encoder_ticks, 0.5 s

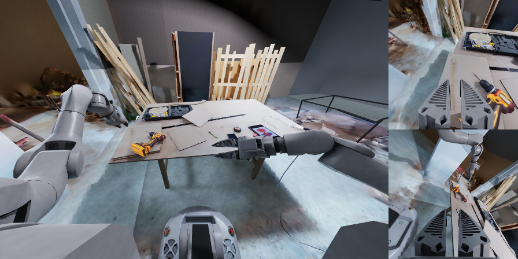R joints -100 -66 20 -135 14 2 45, 275 -73 234, 40 79 -47, 77 0 64, 39. L joints 27 38 -4 -75 -61 79 37, 568 548 205, 62 26 -75, 39 -92 0, 33. Base. Camera -114 28 612, 84 0 -55, 0 -100 -1
905,1301,2270,518,2205,2068,2555,39,2358,2479,1997,1192,1360,2946,2469,33,0,0,2048

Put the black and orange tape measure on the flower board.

905,1301,2270,518,2205,2068,2555,40,2358,2479,1997,1192,1360,2946,2469,34,24,4,2037
